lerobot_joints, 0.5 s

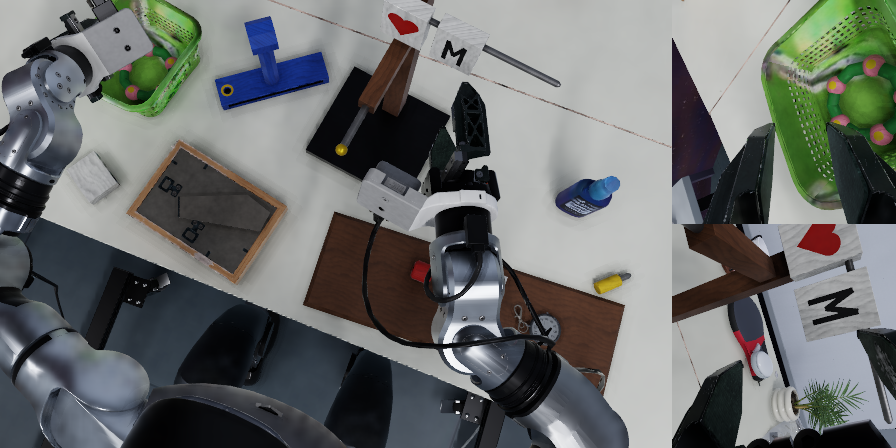R joints -72 -61 48 -35 -16 50 31, 374 -61 262, 91 37 -20, 22 -2 98, 74. L joints -46 77 -24 7 -6 46 -43, 368 352 130, 68 17 -71, -47 -64 -60, 29. Camera 133 -37 833, 18 7 -98, 37 -93 0
{"right_j1.pos": -71.5, "right_j2.pos": -61.3, "right_j3.pos": 48.4, "right_j4.pos": -34.7, "right_j5.pos": -16.4, "right_j6.pos": 50.5, "right_j7.pos": 30.6, "right_grip.pos": 91, "left_j1.pos": -45.6, "left_j2.pos": 77.3, "left_j3.pos": -23.7, "left_j4.pos": 7.3, "left_j5.pos": -6.5, "left_j6.pos": 45.9, "left_j7.pos": -42.9, "left_grip.pos": 35}

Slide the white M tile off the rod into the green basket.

{"right_j1.pos": -74.8, "right_j2.pos": -55.7, "right_j3.pos": 56.1, "right_j4.pos": -30.8, "right_j5.pos": -28.6, "right_j6.pos": 54.3, "right_j7.pos": 23.8, "right_grip.pos": 91, "left_j1.pos": -45.6, "left_j2.pos": 77.3, "left_j3.pos": -23.7, "left_j4.pos": 7.3, "left_j5.pos": -6.5, "left_j6.pos": 45.9, "left_j7.pos": -42.9, "left_grip.pos": 37}
